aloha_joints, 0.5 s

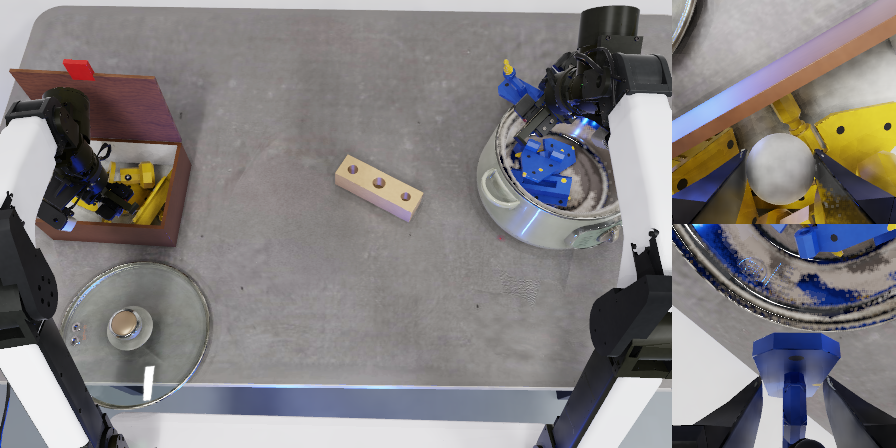R joints 0 114 115 -57 -7 132, 511 -288 217, 53 10 -84, -66 67 -33, 36. L joints 10 120 96 -63 0 -138, 404 376 54, 1 1 -100, 53 85 2, 39. Camera 2 1 882, 41 0 -91, 1 -100 1
[0.180, 2.098, 1.679, -1.100, -0.003, -2.405, 0.45, 0.000, 1.982, 2.015, -0.989, -0.124, 2.301, 0.41]

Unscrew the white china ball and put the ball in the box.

[0.186, 2.107, 1.667, -1.091, 0.014, -2.400, 0.57, -0.126, 2.048, 2.165, -1.148, -0.012, 2.387, 0.00]
